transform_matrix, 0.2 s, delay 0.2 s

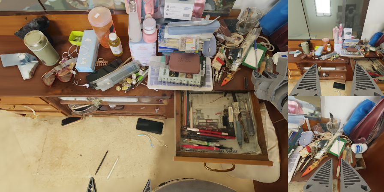R 711 -175 134, 72 -15 -68, -8 -99 14, 23. L 338 266 269, 93 2 -37, 2 -100 1, 119. Camera 370 192 717, 38 7 -92, 5 -100 -5
right matrix: 0.689 -0.083 0.720 0.711 0.041 -0.987 -0.153 -0.175 0.724 0.135 -0.677 0.134; gripper: 0.023
left matrix: 0.368 0.024 0.929 0.338 0.018 -1.000 0.019 0.266 0.930 0.009 -0.369 0.269; gripper: 0.119

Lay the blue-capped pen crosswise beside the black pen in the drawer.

right matrix: 0.694 -0.108 0.712 0.778 0.051 -0.979 -0.198 -0.191 0.719 0.174 -0.673 0.150; gripper: 0.025
